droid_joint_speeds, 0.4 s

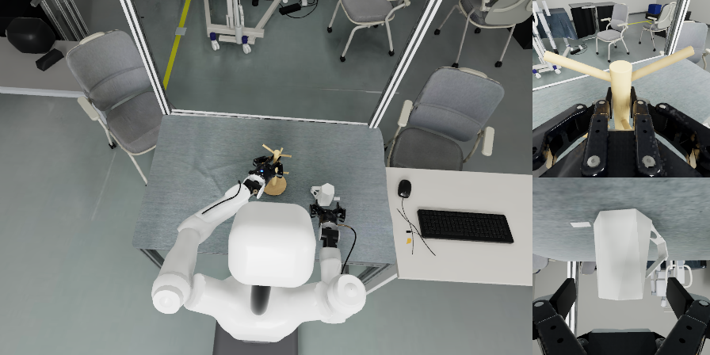R joints 0 0 0 -90 -95 -5 -25, 455 -285 87, 89 -11 -44, 12 99 0, 88. L joints -48 1 -58 -70 -49 22 -23, 579 -55 235, 85 -44 -30, -46 -89 -1, 23. Camera -153 -2 1362, 49 -1 -87, 2 -100 3

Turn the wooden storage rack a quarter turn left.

[0.00, 0.00, 0.00, 0.00, 0.00, 0.00, 0.00, 0.00, 0.02, -0.22, -0.01, 0.10, -0.18, 0.51, -0.06, 0.51]
